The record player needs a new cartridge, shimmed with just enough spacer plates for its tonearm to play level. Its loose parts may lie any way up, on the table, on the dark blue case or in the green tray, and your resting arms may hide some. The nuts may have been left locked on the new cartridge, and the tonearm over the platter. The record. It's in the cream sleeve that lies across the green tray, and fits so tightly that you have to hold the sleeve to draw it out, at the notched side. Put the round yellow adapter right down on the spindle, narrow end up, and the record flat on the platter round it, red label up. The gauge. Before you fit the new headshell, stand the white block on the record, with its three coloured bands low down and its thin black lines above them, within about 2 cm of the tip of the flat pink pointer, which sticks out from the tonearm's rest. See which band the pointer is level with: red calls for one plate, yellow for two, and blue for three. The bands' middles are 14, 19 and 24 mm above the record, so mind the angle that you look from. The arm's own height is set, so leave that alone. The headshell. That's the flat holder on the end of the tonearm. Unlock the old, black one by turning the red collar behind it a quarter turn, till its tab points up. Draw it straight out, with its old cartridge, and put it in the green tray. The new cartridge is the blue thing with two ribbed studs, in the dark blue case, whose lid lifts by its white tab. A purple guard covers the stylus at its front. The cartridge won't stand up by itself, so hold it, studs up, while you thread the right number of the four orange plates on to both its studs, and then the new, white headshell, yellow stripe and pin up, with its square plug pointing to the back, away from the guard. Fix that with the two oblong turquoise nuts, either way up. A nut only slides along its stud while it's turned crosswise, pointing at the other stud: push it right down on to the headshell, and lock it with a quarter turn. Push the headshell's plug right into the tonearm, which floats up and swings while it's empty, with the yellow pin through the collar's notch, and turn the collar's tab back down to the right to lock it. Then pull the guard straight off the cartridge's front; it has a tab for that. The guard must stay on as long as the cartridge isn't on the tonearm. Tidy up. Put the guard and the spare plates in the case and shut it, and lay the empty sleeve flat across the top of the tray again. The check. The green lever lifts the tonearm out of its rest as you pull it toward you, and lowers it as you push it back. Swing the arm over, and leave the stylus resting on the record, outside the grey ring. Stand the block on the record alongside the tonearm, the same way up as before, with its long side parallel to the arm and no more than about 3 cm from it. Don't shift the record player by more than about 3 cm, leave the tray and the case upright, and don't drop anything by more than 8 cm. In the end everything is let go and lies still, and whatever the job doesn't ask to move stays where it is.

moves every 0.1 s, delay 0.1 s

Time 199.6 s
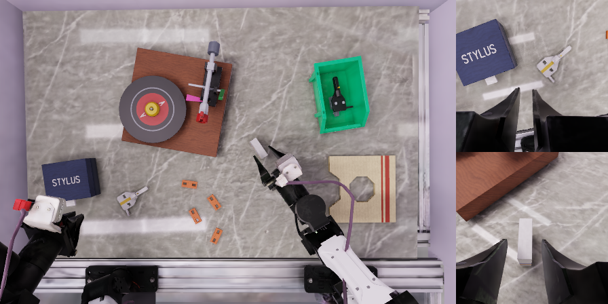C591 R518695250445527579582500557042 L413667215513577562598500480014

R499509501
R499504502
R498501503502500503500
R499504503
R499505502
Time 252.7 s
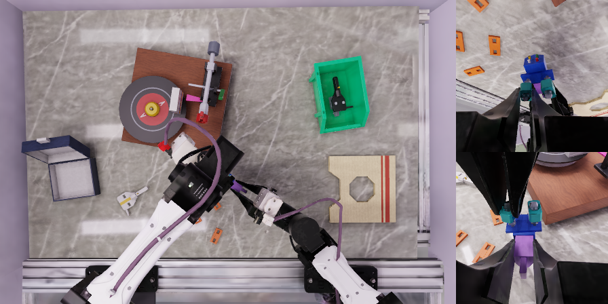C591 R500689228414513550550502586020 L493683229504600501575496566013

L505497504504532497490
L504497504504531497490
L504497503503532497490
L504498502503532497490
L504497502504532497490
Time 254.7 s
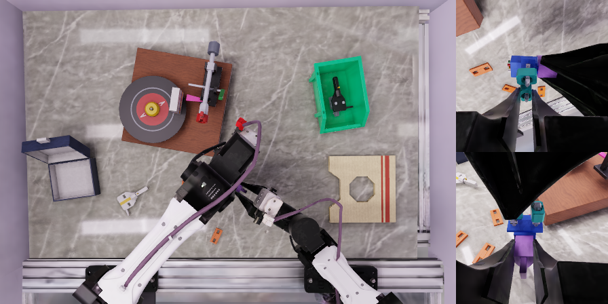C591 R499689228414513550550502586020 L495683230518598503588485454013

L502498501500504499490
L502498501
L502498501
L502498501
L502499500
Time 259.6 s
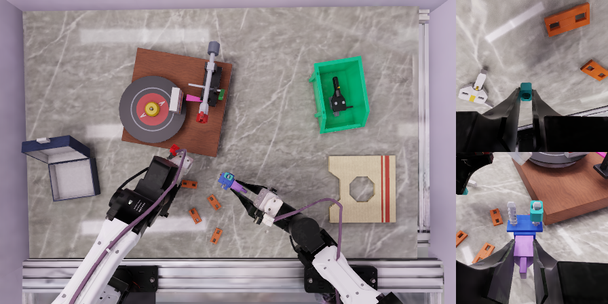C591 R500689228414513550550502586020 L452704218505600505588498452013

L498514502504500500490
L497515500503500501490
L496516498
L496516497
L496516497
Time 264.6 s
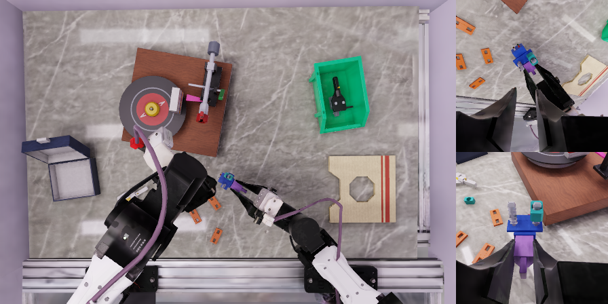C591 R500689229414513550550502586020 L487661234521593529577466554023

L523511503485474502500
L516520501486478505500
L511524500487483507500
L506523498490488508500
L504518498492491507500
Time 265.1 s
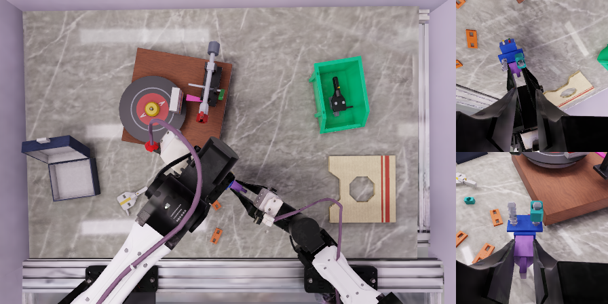C591 R500689229414513550550502586020 L494670236510598515561482577023

L503511498495494505500
L502508498495496505500
L501506498495497506500
L501506498495498506500
L500508497495499507500
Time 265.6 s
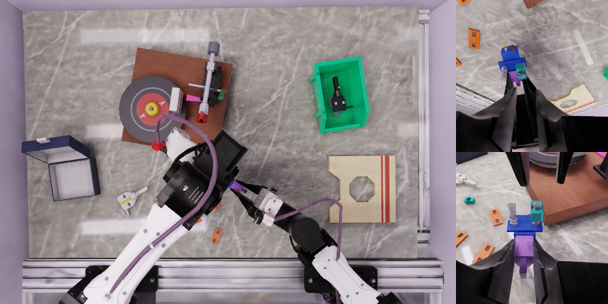C591 R500689229414513550550502586020 L495674237505599509558489581023

L499509495494500507500
L499507495494500507500
L500505495495500506500
L499502494497500505500
L498500494498500504500
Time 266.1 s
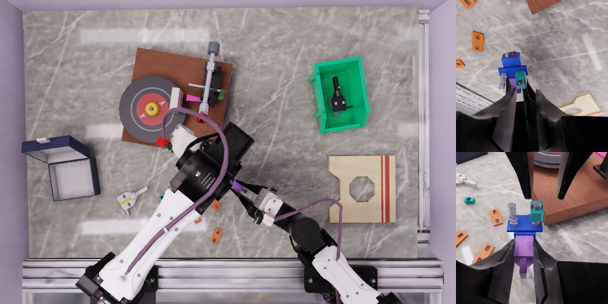C591 R500689229414513550550502586020 L496678237499600503558498581023

L499497494
L499497495
L500497496
L500498497
L500500498
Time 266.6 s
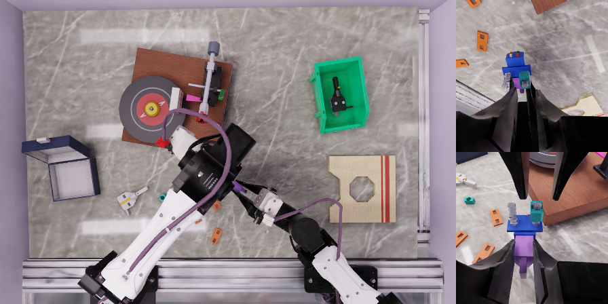C591 R500689229414513550550502586020 L495677236498600502558499581023

hold
hold
hold
hold
hold
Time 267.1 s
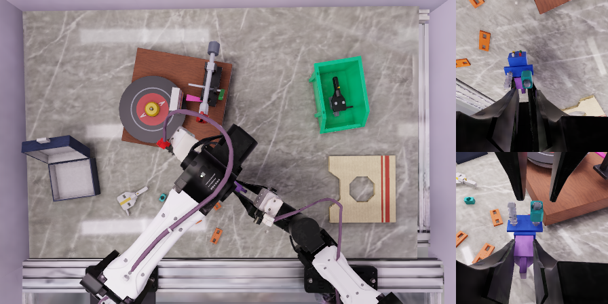C591 R500689229414513550550502586020 L495678235496600502558501582023

hold
L500502501
L500506501
L500506501
L500509501500499499500
L500510501
L500509501
L501507501
L501507501
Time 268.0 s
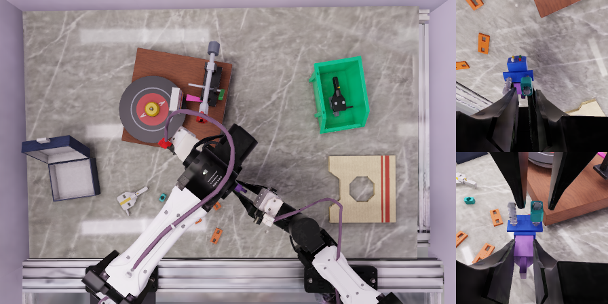C591 R500689229414513550550502586020 L495681236496600501558502582023

L500506500
L500503500
hold
L500497500
L500497499
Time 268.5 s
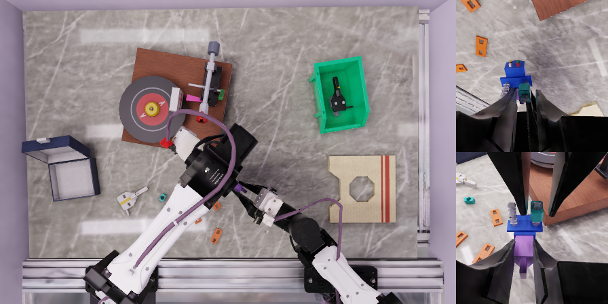C591 R500689229414513550550502586020 L495683236495600501557502582023

L500496499
L500494500
L500492500
L500494500
L500497500
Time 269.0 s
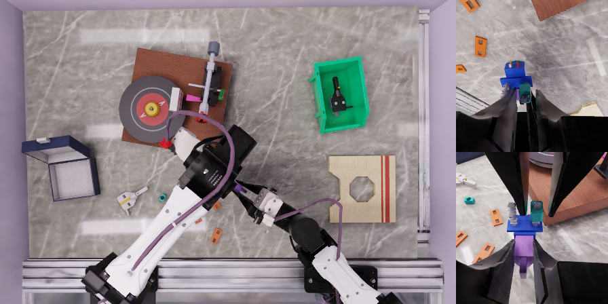C591 R500689229414513550550502586020 L495682236497600502557500582023

hold
L500503499
L500503499
L500503499
L500503499
L501504499
L501504499499500500478
L501503500499500500478
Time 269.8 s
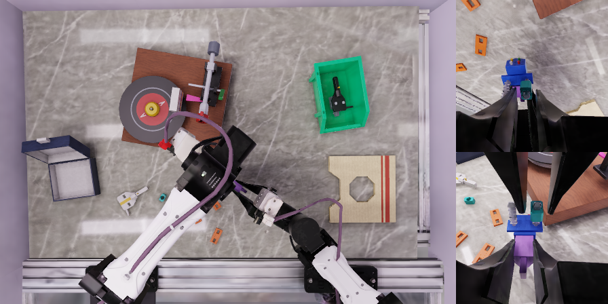C591 R500689229414513550550502586020 L495682235497600502557500582019

L501502500499500500486
L501502500499500500488
L501502500499500500488
L500502500499500501488
L500502501501508500490
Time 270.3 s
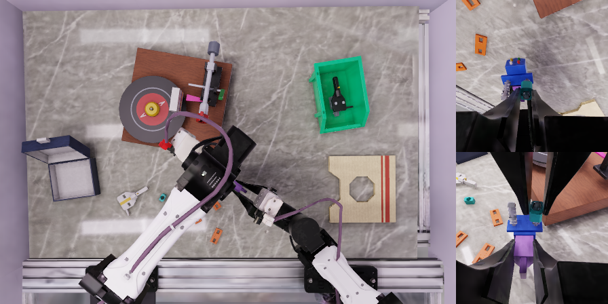C591 R500689229414513550550502586020 L495682235497600502557500582013

L501501502502516499490
L501502502503523499490
L501502503504527498490
L502502503505529498490
L502502503505530497490
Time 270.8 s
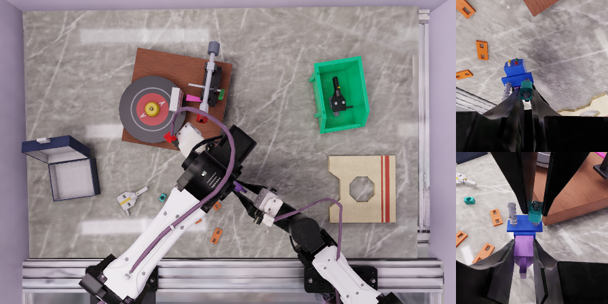C591 R500689229414513550550502586020 L496682235499600504570498571013

L501501502505531497490
L501500502506531497490
R499497501 L501498502506531497490
R499495501 L501496502506531497490
R499495501 L501495502506532497490
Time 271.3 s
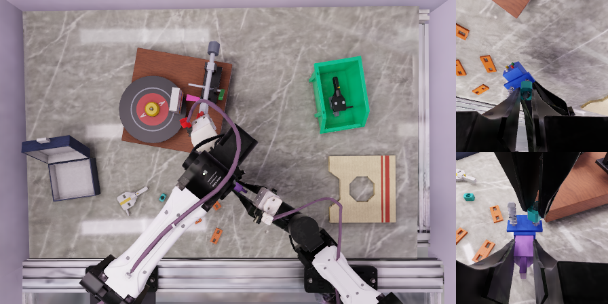C591 R500690228414515550550503586020 L496684236504600507589494546013

R499495501 L501495501506532497490
R499495501 L501495501506532497490
R499495501 L502495501507532496490
R499495501 L502495501507532496490
R499496501 L502496500507532496490
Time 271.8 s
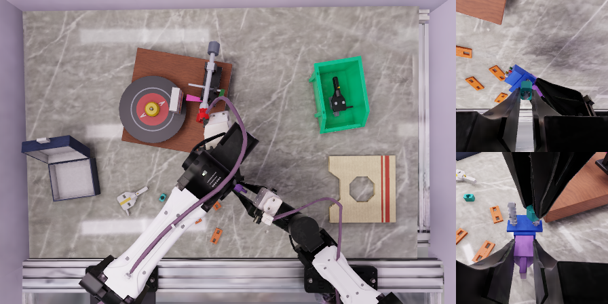C591 R500690228414515550550503586020 L497684236510599508598489514013

R499496501 L502496500507532497490
R500497501 L502497500507532497490
R500498501 L502497500507532497490
L502498499507532497490
L502498499507532497490
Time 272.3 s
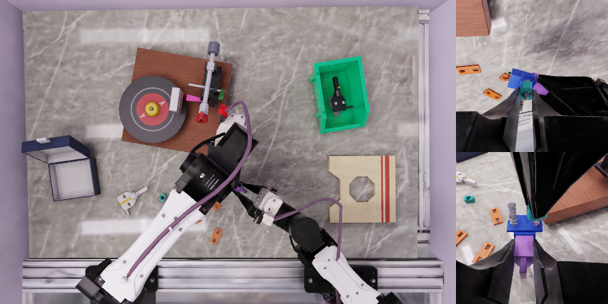C591 R500689228414513550550502586020 L497683236518598508597484481013

L502498499507533498490
L501498499506525499490
R500503499 L501498500505517499490
R501509498497500498490 L501498500504511499490
R501511498496500497490 L502498500503507499490
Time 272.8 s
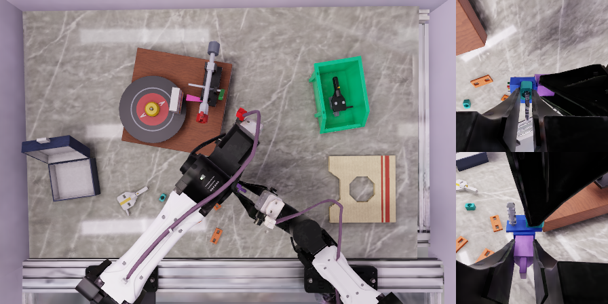C591 R499686229414509550550500586020 L498683236522597507588483456013

R502511498496500497490 L501498501503505499490
R502511498496500497490 L501498501503504500490
R502510498496500497490 L501498501503504500490
R501509498497500498490 L501496501502503499490
R501508498497500498490 L501496501
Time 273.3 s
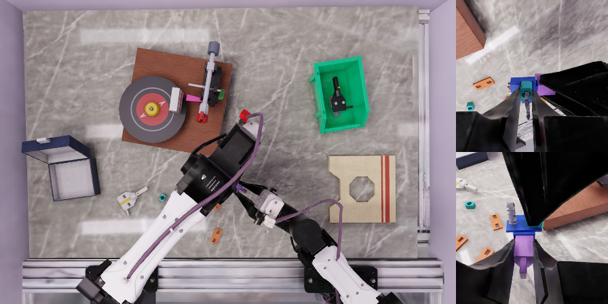C591 R499687229414510550550501586020 L498683236522597506586483452013

R501507499498500498490 L501495501
R501506499 L501495501
R501506499 L501495501
R501505499 L501496502
R501505499 L500497502
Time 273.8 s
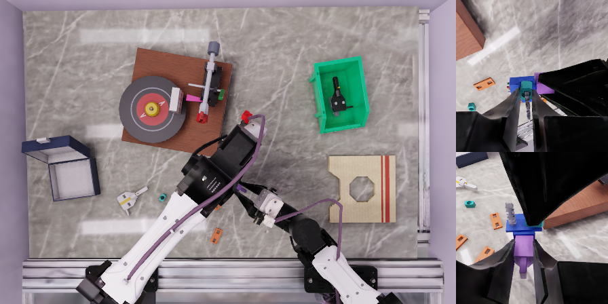C591 R499687229414511550550501586020 L498683235523597507585483450013

R501502499 L500498501
hold
R500497501 L500501501
R500497501 L500502501
R500497501 L500502501
R500497501 L500502501
R500497500
R500497500
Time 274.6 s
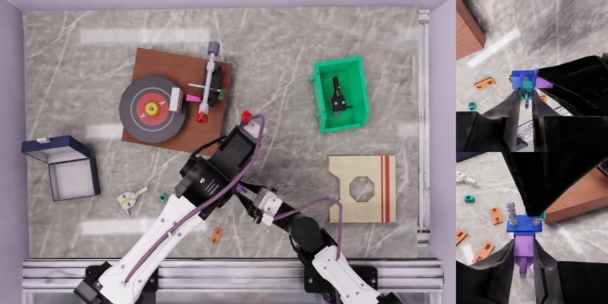C591 R499689229414513550550502586020 L498682236524597508585483450013

hold
hold
hold
hold
L500500500
L500498500
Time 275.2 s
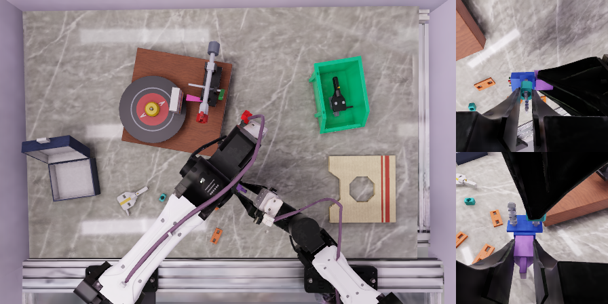C591 R499688229414512550550502586020 L498682236524597508585483450013

L500496500
R500502500 L499495500
R501503500 L499493500
R500502500 L499493500
R500502500 L498490499
